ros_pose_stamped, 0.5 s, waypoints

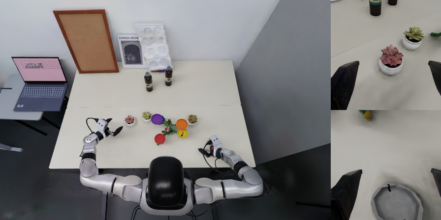R 244 -215 47, 46 52 -72, 50 -82 -28, 81. L 340 300 132, 75 -56 -35, -57 -82 8, 81. Camera -9 14 1030, 44 1 -90, 3 -100 1
right_pose: {position: {x: 0.2440, y: -0.2146, z: 0.0474}, orientation: {x: -0.905, y: -0.202, z: -0.303, w: 0.220}}
right_gripper: {position: 0.0812}
left_pose: {position: {x: 0.3399, y: 0.2999, z: 0.1318}, orientation: {x: 0.790, y: -0.225, z: 0.532, w: 0.203}}
left_gripper: {position: 0.0812}

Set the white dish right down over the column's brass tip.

right_pose: {position: {x: 0.2004, y: -0.2445, z: 0.0578}, orientation: {x: -0.919, y: -0.146, z: -0.297, w: 0.214}}
right_gripper: {position: 0.0823}
left_pose: {position: {x: 0.3399, y: 0.3001, z: 0.1318}, orientation: {x: 0.791, y: -0.224, z: 0.532, w: 0.203}}
left_gripper: {position: 0.0824}
